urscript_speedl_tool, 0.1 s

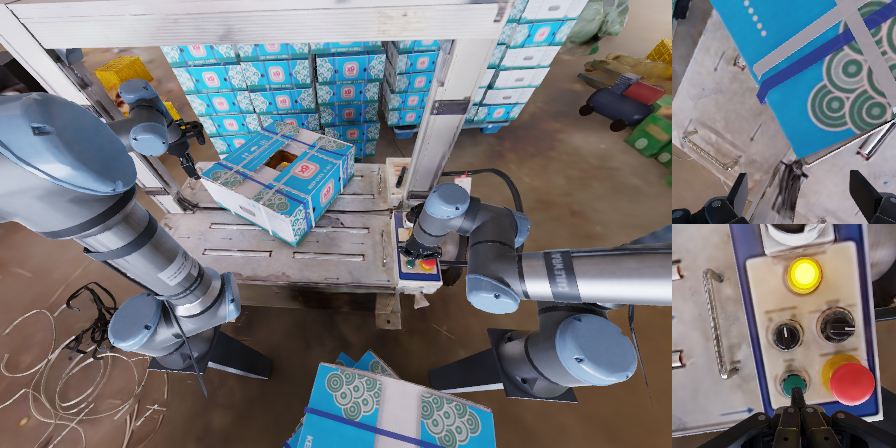R 217 671 357, 1 100 9, 98 1 -21, 0. L -542 565 683, -9 98 17, 48 19 -86, 87. Camera 757, -3 80 60, 100 4 0

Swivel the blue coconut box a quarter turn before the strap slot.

speedl(in_tool([0.000, 0.000, 0.000, 0.00, 0.00, 0.00]), a=5) # right
rq_move(255) # right
speedl(in_tool([0.058, -0.067, -0.004, 0.02, -0.07, 0.29]), a=5) # left
rq_move(0) # left
